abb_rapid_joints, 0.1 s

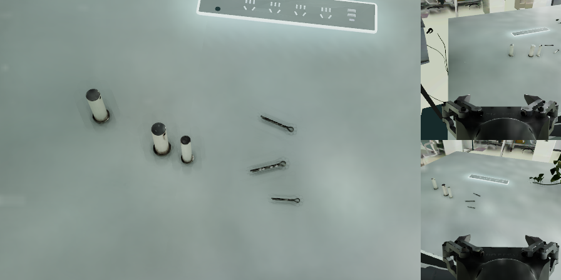R joints -121 72 71 136 19 -32 -38, 304 -335 192, 79 22 -58, 30 -95 3, 102. L joints 130 -71 -74 -137 -27 30 30, 300 340 187, 78 -21 -59, -28 -96 -2, 102. Camera 319 -67 706, 42 6 -91, 13 -99 0
T_ROB_R: MoveAbsJ [-120.8,71.7,71.2,136.0,18.7,-31.8,-37.9], vmax, fine, tool0;
T_ROB_R: g_MoveTo 101.8;
T_ROB_L: MoveAbsJ [129.6,-70.6,-74.0,-136.6,-27.4,30.2,29.8], vmax, fine, tool0;
T_ROB_L: g_MoveTo 101.8;

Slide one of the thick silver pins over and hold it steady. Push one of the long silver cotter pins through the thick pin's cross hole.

T_ROB_R: MoveAbsJ [-118.4,68.6,69.2,135.4,17.9,-34.4,-37.5], vmax, fine, tool0;
T_ROB_R: g_MoveTo 62.5;
T_ROB_L: MoveAbsJ [127.9,-68.4,-72.3,-135.7,-27.0,30.7,29.8], vmax, fine, tool0;
T_ROB_L: g_MoveTo 62.0;
